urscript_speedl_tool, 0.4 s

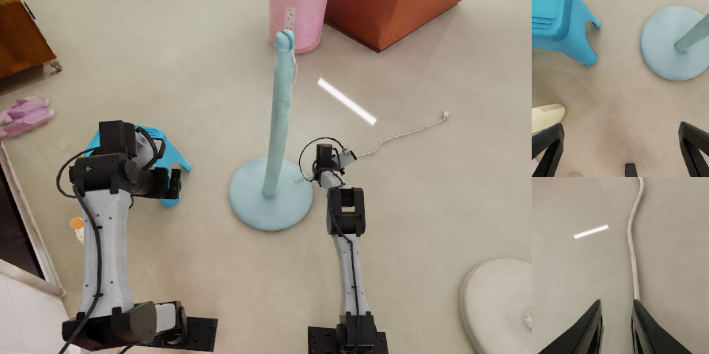R 305 1012 755, 50 58 64, 55 36 -75, 25. L -254 622 397, 5 88 47, 100 -1 -7, 98. Camera 1056, 1 83 56, 100 -1 0

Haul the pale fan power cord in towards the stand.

speedl(in_tool([-0.019, 0.015, 0.036, 0.01, -0.01, -0.01]), a=5) # right
rq_move(190) # right
speedl(in_tool([0.000, 0.000, 0.000, 0.00, 0.00, 0.00]), a=5) # left
rq_move(0) # left
